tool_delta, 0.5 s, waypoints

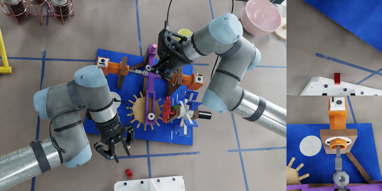R 193 700 362, -37 93 3, 10 1 100, 14. L 87 770 64, 38 70 -60, 85 -1 53, 40. Camera 850, 19 92 34, 98 -20 0

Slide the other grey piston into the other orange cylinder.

R486499501500492499486 L500499501500500500501
